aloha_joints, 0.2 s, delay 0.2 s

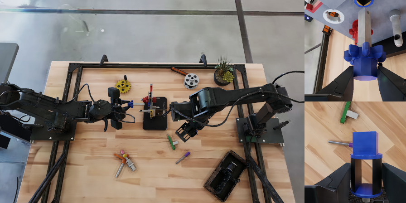R joints 7 99 97 -84 -6 54, -59 -141 207, -12 5 -99, 68 -72 -11, 27. L joints 0 70 24 12 -30 35, 88 133 126, 50 -72 -48, -72 -2 -70, 20. Camera -300 14 1030, 41 1 -91, 1 -100 0
[0.008, 1.224, 0.425, 0.217, -0.516, 0.608, 0.25, 0.129, 1.720, 1.688, -1.471, -0.104, 0.938, 0.34]

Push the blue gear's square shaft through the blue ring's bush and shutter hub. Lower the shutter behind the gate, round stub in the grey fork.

[0.008, 1.224, 0.425, 0.217, -0.516, 0.608, 0.00, 0.063, 1.645, 1.666, -1.487, -0.152, 0.686, 0.00]
